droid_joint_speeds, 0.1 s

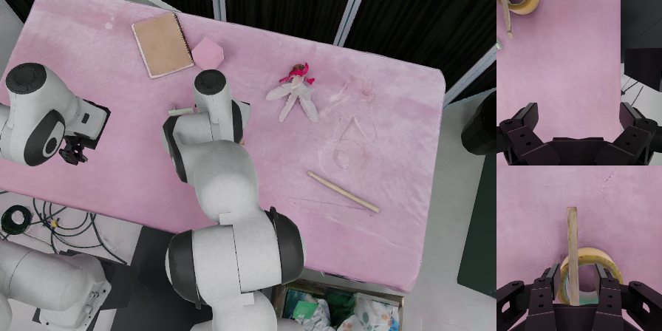R joints 19 15 6 -126 -3 141 70, 502 -16 118, 0 0 -100, -100 -3 0, 36. L joints -1 -40 1 -153 -1 112 46, 331 246 301, -2 -2 -100, -100 1 1, 85. Camera 103 -225 1355, 26 8 -96, 29 -96 0

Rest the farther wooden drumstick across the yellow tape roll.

[-0.13, -0.16, -0.11, -0.22, 0.00, 0.05, -0.10, 0.57, 0.00, 0.00, 0.00, 0.00, 0.00, 0.00, 0.00, 0.00]
